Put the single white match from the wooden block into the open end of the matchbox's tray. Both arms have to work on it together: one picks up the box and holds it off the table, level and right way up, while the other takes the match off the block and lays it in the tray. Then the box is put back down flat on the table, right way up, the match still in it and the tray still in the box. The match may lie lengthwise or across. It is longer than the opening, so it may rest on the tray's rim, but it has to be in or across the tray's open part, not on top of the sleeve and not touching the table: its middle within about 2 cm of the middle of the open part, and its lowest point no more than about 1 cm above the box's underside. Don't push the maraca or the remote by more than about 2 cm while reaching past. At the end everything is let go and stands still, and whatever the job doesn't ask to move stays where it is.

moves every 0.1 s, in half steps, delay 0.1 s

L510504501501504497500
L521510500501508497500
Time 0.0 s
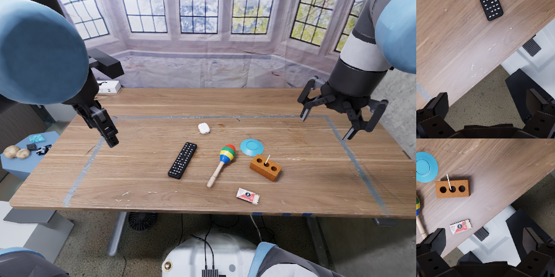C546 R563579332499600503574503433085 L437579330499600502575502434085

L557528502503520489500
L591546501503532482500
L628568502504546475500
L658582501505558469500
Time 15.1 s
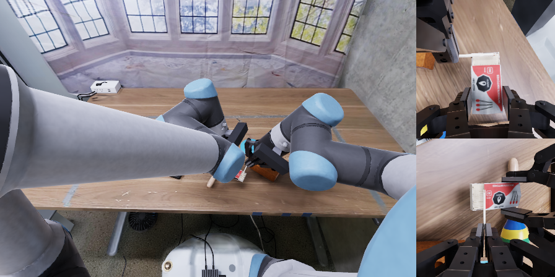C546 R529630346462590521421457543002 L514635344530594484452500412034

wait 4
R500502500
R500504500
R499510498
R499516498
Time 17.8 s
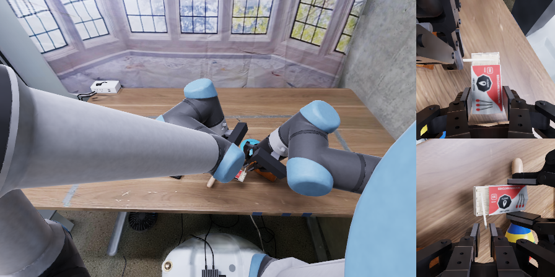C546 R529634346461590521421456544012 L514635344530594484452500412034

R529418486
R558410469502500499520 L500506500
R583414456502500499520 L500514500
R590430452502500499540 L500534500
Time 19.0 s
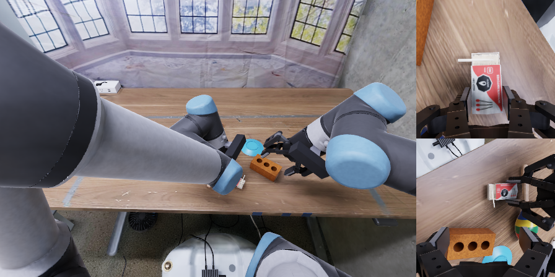C546 R545618336461590521421456544080 L515648344530594484452501412034

R504494502 L498516497
R504496502 L498510497
R502496503 L498508497
L498506497
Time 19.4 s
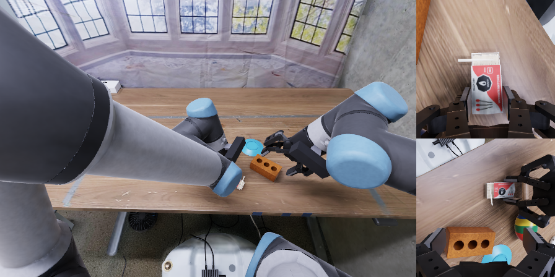C546 R545618337462590521421456543085 L515649344530594484452501412034

L498504497
L498504497
hold
hold
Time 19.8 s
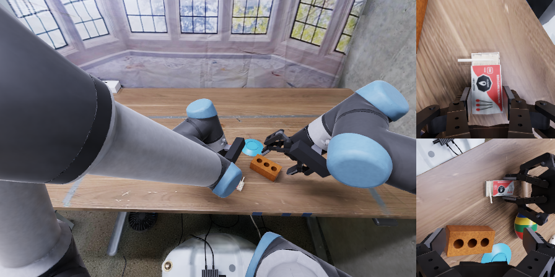C546 R545617337462590521421456543085 L514650344530594484452500412034

hold
hold
hold
L503498501499500498518
L503498501499500498518
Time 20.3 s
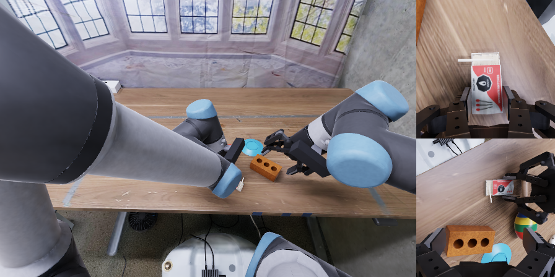C546 R545617337462590521421456543085 L514650343530594484452500412034

L503498501500500500518
L501498502500500500518
L499490503500500500518
L498480504
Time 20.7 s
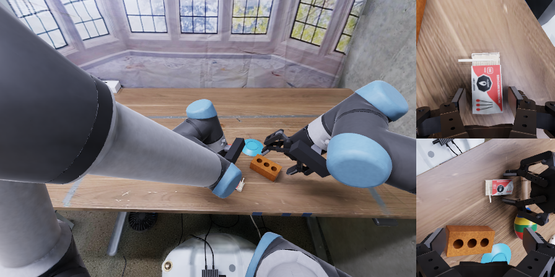C546 R545617337462590521421456543085 L514650343530594484452500412050

L489454509
L480428514
L469408518500500500513
L462396522500500500513
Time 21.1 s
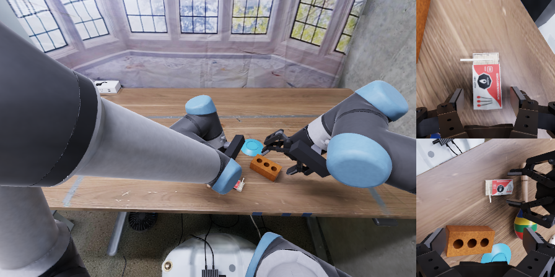C546 R545617337462590521421456543085 L513646344530594483452500412052

L460404523500500500523
L462414522500500500523
L471434517502500499526
L477450513502500499521
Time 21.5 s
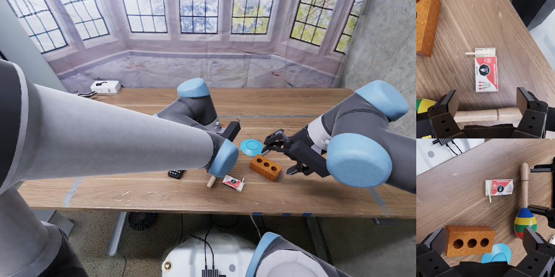C546 R545617337462590521421456543085 L509635346529594483452499412067

L486468508502500499515
L491480505500500500510
L495488503500500500505
L497492502
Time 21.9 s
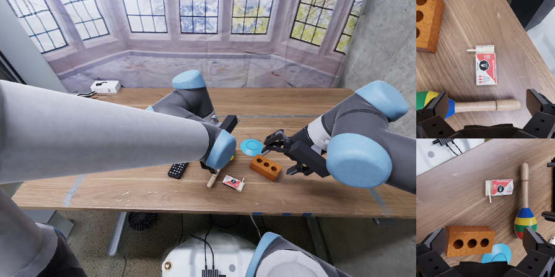C546 R545617337462590521421456543085 L507631347530594483452499412085

L498494504
L498494504
L499494503
L498496501
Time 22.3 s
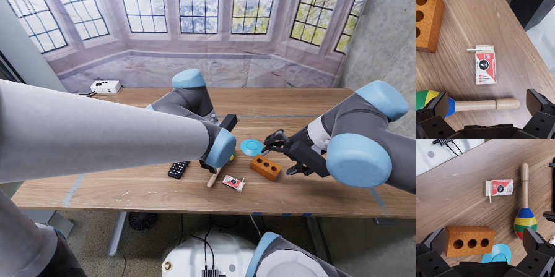C546 R545617337462590521421456543085 L507631347529594483452499412085

hold
hold
hold
hold
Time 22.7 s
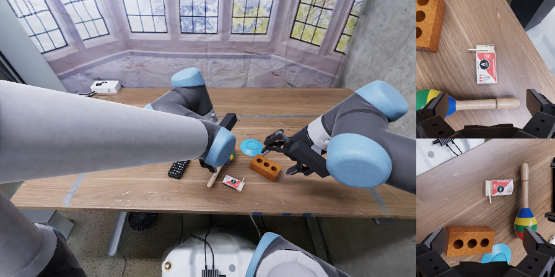C546 R545617337462590521421456543085 L507630348530594483452500412085

hold
hold
hold
hold
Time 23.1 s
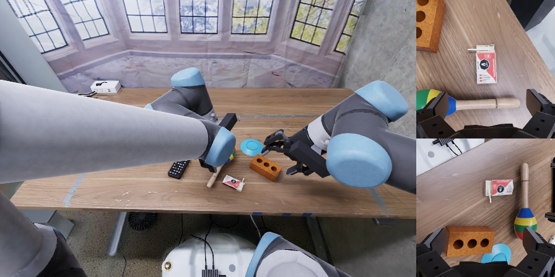C546 R545617337462590521421456543085 L507630348530594483452500412085

hold
hold
hold
hold
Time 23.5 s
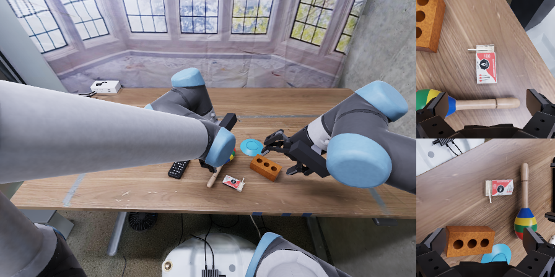C546 R545617337462590521421456543085 L507630348530594483452500412085

hold
hold
hold
hold
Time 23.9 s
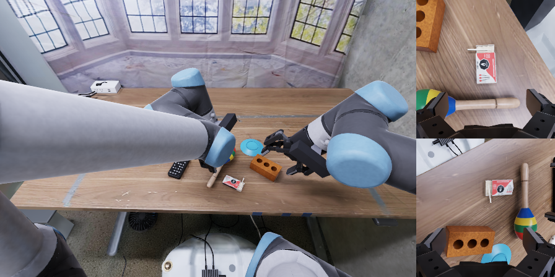C546 R545617337462590521421456543085 L507630348530594483452500412085

done
